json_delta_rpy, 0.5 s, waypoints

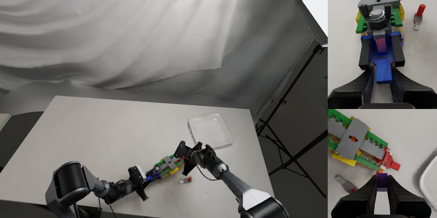R 292 -144 115, 35 18 -92, 87 -42 25, 15. L 202 39 28, 49 -62 -61, -79 -61 -1, 23. Camera -70 -37 919, 64 3 -77, 9 -100 3

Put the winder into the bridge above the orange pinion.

{"right": {"position": {"x": -15.6, "y": 56.2, "z": 21.9}, "rotation": {"roll": 21.1, "pitch": -4.0, "yaw": -10.7}, "grip": 0.00}, "left": {"position": {"x": -12.0, "y": 15.0, "z": 1.4}, "rotation": {"roll": -0.8, "pitch": -0.2, "yaw": -1.0}, "grip": 0.22}}
